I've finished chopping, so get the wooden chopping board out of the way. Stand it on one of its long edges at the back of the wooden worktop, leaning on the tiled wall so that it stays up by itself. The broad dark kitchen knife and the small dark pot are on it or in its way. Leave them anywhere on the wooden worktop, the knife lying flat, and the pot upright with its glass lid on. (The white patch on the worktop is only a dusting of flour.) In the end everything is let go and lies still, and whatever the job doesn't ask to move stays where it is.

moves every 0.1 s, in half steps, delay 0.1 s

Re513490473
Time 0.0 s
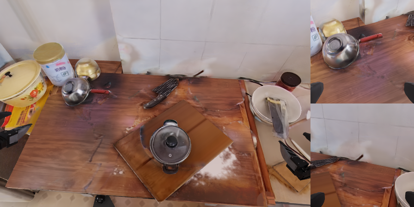C555 R598629312471528592595497530083e564652213 L398629326537557573589503454083e384622206

Re525480449
R500508498e531472438
R498510498e531468440
R498510498e531464442
R498510498e531460444
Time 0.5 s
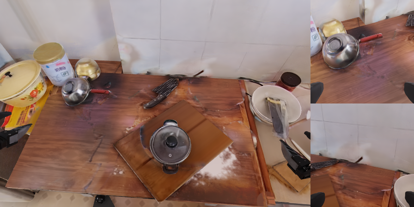C555 R598628312472527592595497530083e570647203 L398629326537557573589503454083e384622206

R500510498e537452440
R502508498e541444438
R500506500e543436438
R500506500e543432442
R498504500e543426446
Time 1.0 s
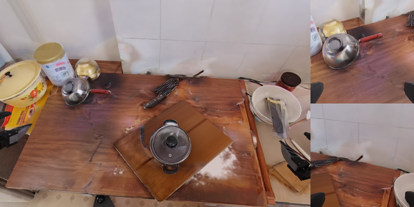C555 R598628312471528592595496531083e577638192 L398629326537557573589503454083e384622206

Re544422450
Re544418456
Re542416460
Re542412466
Re541408472
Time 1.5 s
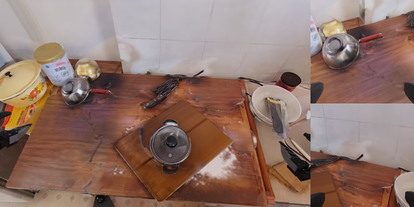C555 R598629312471529591595496531083e584624183 L398629326537557573589503454083e384622206

Re539408478
Re537406484
R498500504e536404490
R498502504e534402496
R498502504e530410500
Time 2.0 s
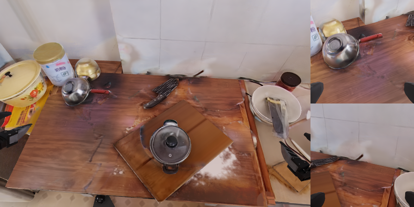C555 R598628312471529591595496531083e591608178 L398629326537557573589503454083e384622206

hold
R500500504
R500496504
R500498504
hold
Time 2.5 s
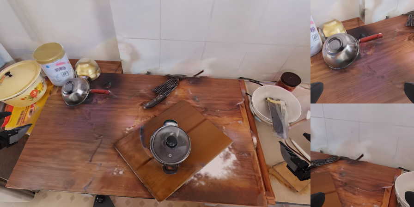C555 R598629312471529591595497531083e594599178 L398629326537557573589503454083e384622206

hold
hold
hold
hold
hold
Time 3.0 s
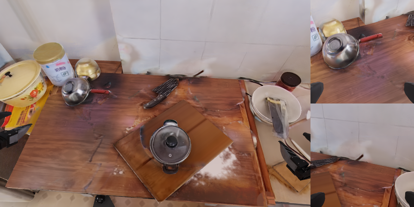C555 R598629312471528592595497531083e594598178 L398629326537557573589503454083e384622207

hold
R490504499 L514506509
R480508497 L529514517500504500500
R452522492e479534487 L566526535498510498500
R431530489498496500500e471544483 L589536552498512498500e476486547
R411530490498494502500 L605544557496514500500e469478560
R403534489 L603548559496514500500
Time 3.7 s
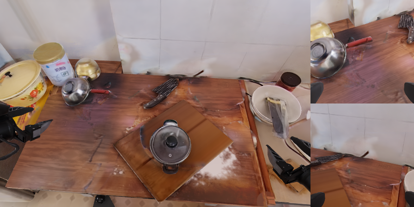C555 R588633311471530591595497531083e591602176 L412635335541558570586501449083e381621215

R397540487498496502500e473526483 L605546561498514498500
R397544485498494504500e473530485 L603546561498512498500
R399536487498496504500 L603546561496512500495e483466601
R399538487498496502500 L601546561496512500495e503490606
R399546487498494502500 L597546563498512500500
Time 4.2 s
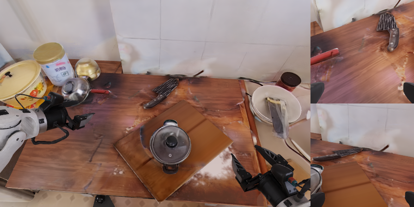C555 R565644308470531590594497533083e586607173 L440648350550559563579499439080e378618237

R401554489496494504500e501526512 L605546565498512498500
R404552493496494504500e503536518 L603544565496512498500
R404548495498496504500 L601544563496512498500
R399544491 L599546565496512498500
R395538487498494504500 L601548565496512498500
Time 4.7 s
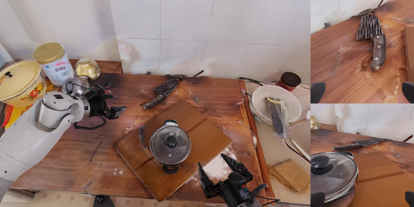C555 R543657306467533589593498535083e587613177 L467660366557560556572496430078e393629261

R399528485498494504500 L599548565498512500495
R407522485 L599548563498512500495
R421514484498496504500 L583542554496510500500
R435508487 L568536547496506500500
R458504492 L542526534498504500500
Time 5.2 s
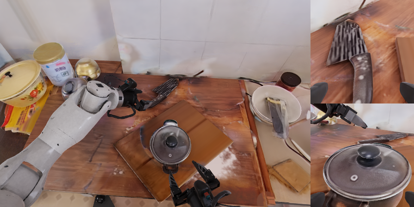C555 R521664302464534587592499538083e584622181 L493671381564561548564494423074e413630280

R472500495 L527518519
R486500499 L507510512
R494498500 L504504504
L500500502
hold
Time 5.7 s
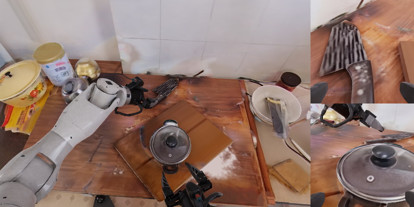C555 R517664301463534587592500539083e583625182 L497674384564561546563493422074e420629284

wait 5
Re525494519
Re546486538
Re552484547
Re553482553
Re557478561
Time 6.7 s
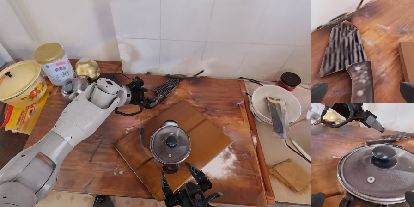C555 R516664301463533587592500539083e590623188 L497674384564561546562493422074e420629284

Re557474567
R504504498e558470573
R506506498e554468577
R508506498e550466582
R510506499e546464582
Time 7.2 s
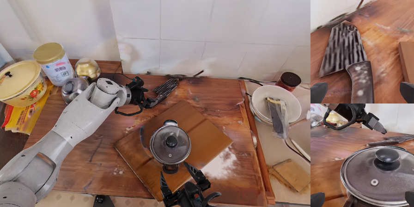C555 R515663301462532587592501540083e599619200 L497674384564561546562493422074e420629284

R512508499
R514508499
R514508499
R510506499
R506504500
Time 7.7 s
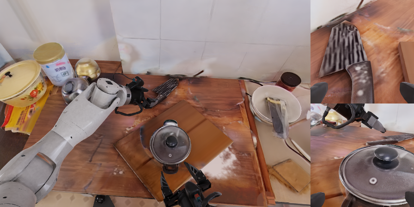C555 R516664301463533587592501539083e604616207 L497674384564561546562493422074e420629284

R504502500
hold
hold
hold
hold
